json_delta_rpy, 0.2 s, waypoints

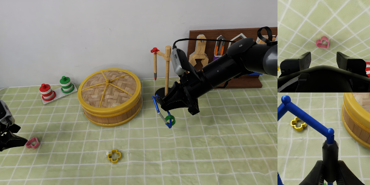R 384 -30 132, -4 78 -63, 100 2 -3, 13. L 350 404 65, 32 -38 -87, 75 66 -1, 56. Camera 18 20 539, 71 4 -70, -1 -100 -7

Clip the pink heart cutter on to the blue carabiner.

{"right": {"position": {"x": 0.1, "y": -0.3, "z": -0.1}, "rotation": {"roll": 0.1, "pitch": 0.2, "yaw": 0.3}, "grip": 0.00}, "left": {"position": {"x": 1.6, "y": -2.2, "z": -7.9}, "rotation": {"roll": -0.5, "pitch": 0.1, "yaw": 0.6}}}
